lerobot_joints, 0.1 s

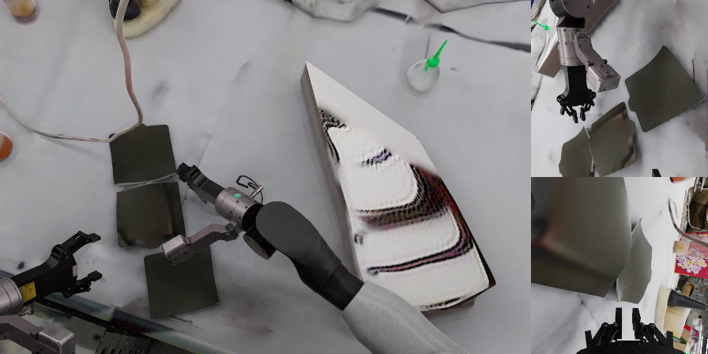R joints 24 15 -52 -80 -62 -1 23, 496 95 42, 60 64 -48, 34 34 88, 12. L joints 52 65 -19 -117 13 -20 -26, 319 244 97, 50 -62 -61, -72 8 -68, 70. Camera 152 5 875, 37 -8 -92, -5 -100 7
{"right_j1.pos": 24.0, "right_j2.pos": 14.9, "right_j3.pos": -51.9, "right_j4.pos": -80.2, "right_j5.pos": -61.5, "right_j6.pos": -0.8, "right_j7.pos": 23.3, "right_grip.pos": 17, "left_j1.pos": 51.7, "left_j2.pos": 64.7, "left_j3.pos": -19.5, "left_j4.pos": -117.2, "left_j5.pos": 12.8, "left_j6.pos": -20.1, "left_j7.pos": -25.8, "left_grip.pos": 99}

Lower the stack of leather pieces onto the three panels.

{"right_j1.pos": 21.3, "right_j2.pos": 22.7, "right_j3.pos": -47.4, "right_j4.pos": -93.0, "right_j5.pos": -56.6, "right_j6.pos": -0.1, "right_j7.pos": 30.6, "right_grip.pos": 0, "left_j1.pos": 51.7, "left_j2.pos": 64.7, "left_j3.pos": -19.5, "left_j4.pos": -117.2, "left_j5.pos": 12.8, "left_j6.pos": -20.1, "left_j7.pos": -25.8, "left_grip.pos": 99}
